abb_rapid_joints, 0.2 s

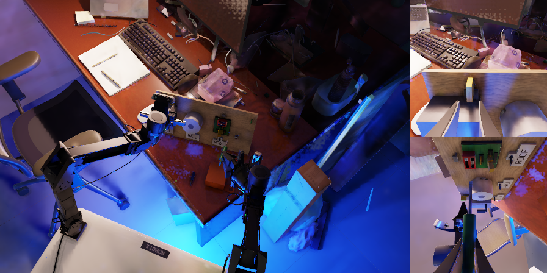R joints 9 83 45 21 -44 92, 384 -123 184, 57 79 -22, -34 -1 -94, 15. L joints -29 100 70 10 -33 -12, 494 133 191, 94 10 -32, 10 -99 0, 23. Camera -153 -269 1244, 47 19 -86, 37 -93 0
T_ROB_R: MoveAbsJ [9.1,82.6,45.2,20.7,-43.7,92.0], vmax, fine, tool0;
T_ROB_R: g_MoveTo 14.8;
T_ROB_L: MoveAbsJ [-29.3,100.1,70.3,9.7,-33.2,-12.1], vmax, fine, tool0;
T_ROB_L: g_MoveTo 23.2;

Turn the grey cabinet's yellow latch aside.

T_ROB_R: g_MoveTo 0.0;
T_ROB_L: MoveAbsJ [-28.8,100.9,70.9,9.9,-32.8,-12.2], vmax, fine, tool0;
T_ROB_L: g_MoveTo 22.3;
